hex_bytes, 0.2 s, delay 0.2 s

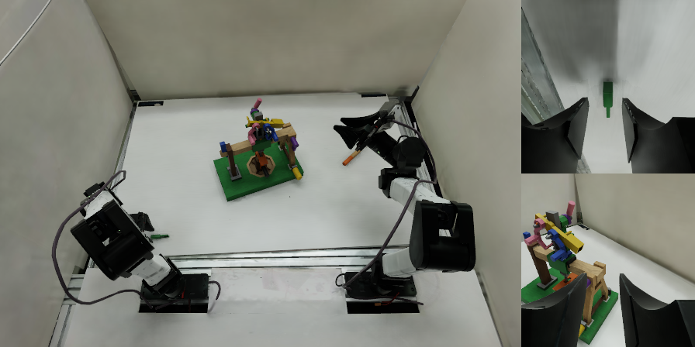R 211 659 571, -75 -24 62, 64 0 77, 33. L -393 928 346, 1 100 -1, -8 1 100, 36. Camera 964, -2 85 53, 100 3 0

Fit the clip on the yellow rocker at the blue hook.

800800800800800800A017DC7E483B8107F3806981
